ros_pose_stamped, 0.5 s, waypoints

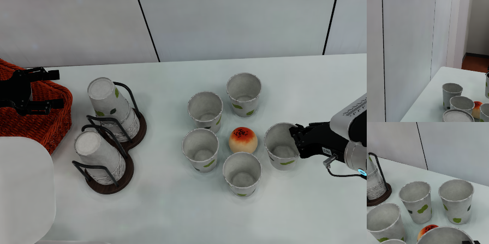R 359 -274 113, 57 57 -60, 63 -77 -13, 3. L 400 162 211, 31 -88 -35, -94 -35 3, 62. Camera 5 -195 806, 47 16 -87, 7 -99 -15
right_pose: {position: {x: 0.3590, y: -0.2745, z: 0.1135}, orientation: {x: -0.851, y: -0.274, z: -0.399, w: 0.204}}
right_gripper: {position: 0.0030}
left_pose: {position: {x: 0.3996, y: 0.1623, z: 0.2109}, orientation: {x: 0.679, y: -0.462, z: 0.460, w: 0.337}}
left_gripper: {position: 0.0617}

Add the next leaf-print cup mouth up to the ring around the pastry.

right_pose: {position: {x: 0.3595, y: -0.2757, z: 0.0896}, orientation: {x: -0.854, y: -0.272, z: -0.398, w: 0.196}}
right_gripper: {position: 0.0000}
left_pose: {position: {x: 0.3986, y: 0.1608, z: 0.1895}, orientation: {x: 0.668, y: -0.477, z: 0.467, w: 0.330}}
left_gripper: {position: 0.0618}
